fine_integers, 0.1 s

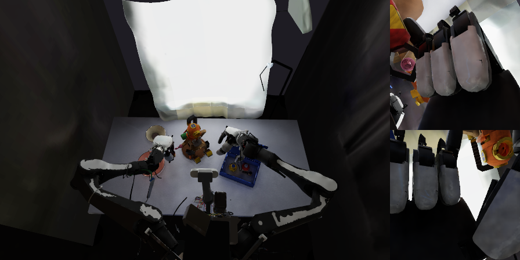R 408 -80 191, -8 84 -53, -94 11 32, 61, tips 31 117 77, 34 31 83, 22 77 10, 38 76 -3, 52 74 -17. L 404 172 106, 3 -64 -77, 100 5 0, 27, tips 33 -95 74, 33 -41 76, 21 -71 12, 36 -70 -1, 51 -70 -13. Camera -127 9 1200, 53 3 -85, 4 -100 -2
40763,-7982,19142,-14261,19102,11234,6072,3106,11706,7674,3424,3111,8275,2227,7727,969,3828,7575,-305,5177,7409,-1745,40423,17150,10576,17695,18620,-6353,2727,3259,-9456,7389,3336,-4103,7622,2129,-7092,1174,3557,-6994,-56,5113,-6959,-1264

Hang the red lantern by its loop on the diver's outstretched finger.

40756,-7978,19143,-14262,19102,11236,6608,3109,11686,7674,3431,3167,8267,2226,7727,969,3828,7575,-305,5179,7410,-1741,40382,16860,10588,17639,18602,-6383,0,3256,-9474,7393,3336,-4099,7623,2129,-7092,1173,3555,-6994,-59,5113,-6959,-1264
